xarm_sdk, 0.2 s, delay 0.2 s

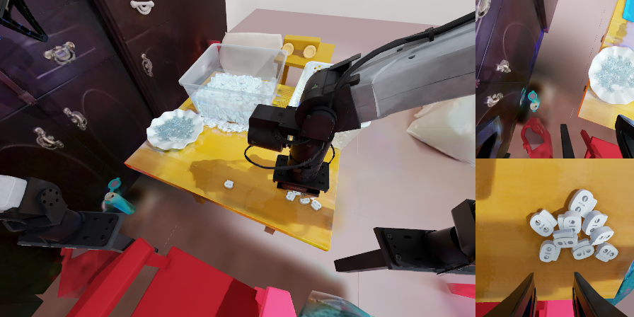R 103 -115 47, -4 -8 -100, -24 -97 9, 34. L 277 450 313, 45 1 -89, 0 -100 -1, 98. Camera -80 -1 425, 59 6 -81, 6 -100 -2
right.set_servo_cartesian([103.1, -115.3, 47.3, 175.1, 1.4, -13.8])
right.set_gripper_position(293)
left.set_servo_cartesian([277.2, 449.9, 312.7, -179.3, -26.7, -0.3])
left.set_gripper_position(850)

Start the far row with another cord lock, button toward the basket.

right.set_servo_cartesian([109.7, -114.2, 48.0, 178.6, 0.0, -30.9])
right.set_gripper_position(287)
left.set_servo_cartesian([277.1, 449.9, 312.8, -179.3, -26.7, -0.3])
